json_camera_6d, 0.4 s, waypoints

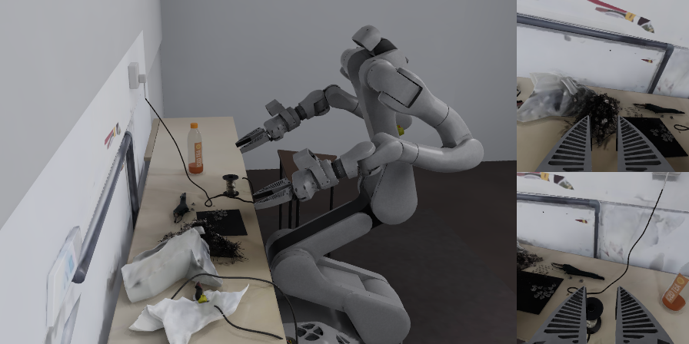R -62 -95 2117, -86 50 -7, -31 -41 86, 48. L 2 83 1672, -91 37 21, -2 -52 85, 41. Camera 816, 0 -94 -34
{"right": {"position": [-0.062, -0.095, 2.117], "rotation": [-0.402, -0.759, -0.512, -0.313, -0.411, 0.856], "gripper": 0.048}, "left": {"position": [0.002, 0.083, 1.672], "rotation": [-0.421, -0.770, -0.479, -0.018, -0.521, 0.854], "gripper": 0.041}}

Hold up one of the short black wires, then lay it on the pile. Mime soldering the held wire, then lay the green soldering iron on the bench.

{"right": {"position": [-0.125, -0.064, 2.085], "rotation": [-0.394, -0.518, -0.760, -0.625, -0.456, 0.634], "gripper": 0.043}, "left": {"position": [-0.059, 0.089, 1.703], "rotation": [-0.499, -0.855, -0.143, 0.389, -0.368, 0.844], "gripper": 0.020}}
